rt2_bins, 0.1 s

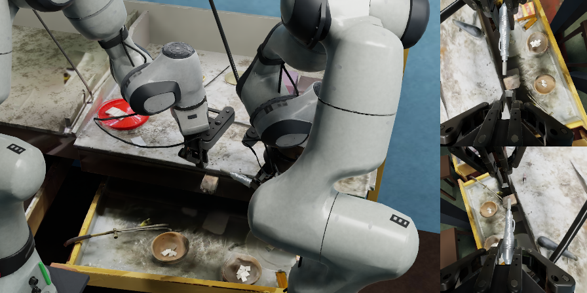R 436 -108 31, 13 40 -91, 95 -31 0, 25. L 472 46 46, 15 -8 -99, -94 29 -16, 17. Camera -667 -316 1025, 76 21 -61, 27 -96 0

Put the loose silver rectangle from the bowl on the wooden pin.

0 128 129 127 128 128 128 255 128 126 128 128 129 127 255
